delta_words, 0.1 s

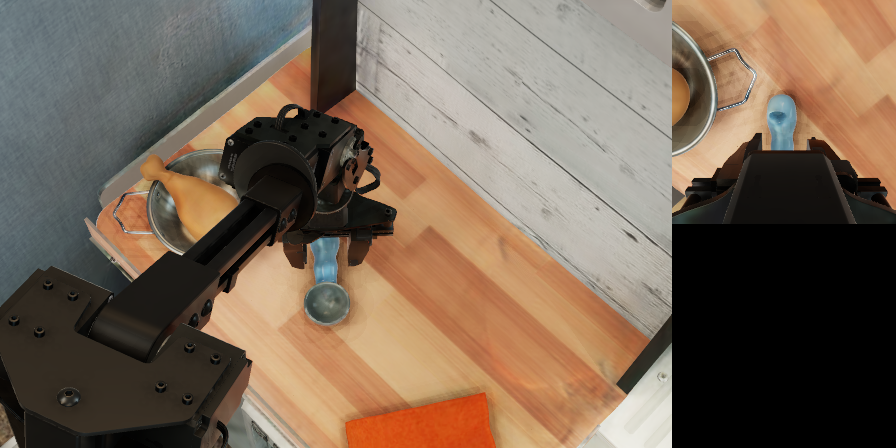R -7 735 346, 1 100 1, 100 -1 2, 31. Camera 774, 0 90 44, 100 0 0

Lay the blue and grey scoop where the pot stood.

R left 1 down 20 near 3 tipnear 1 ccw 1 close 1
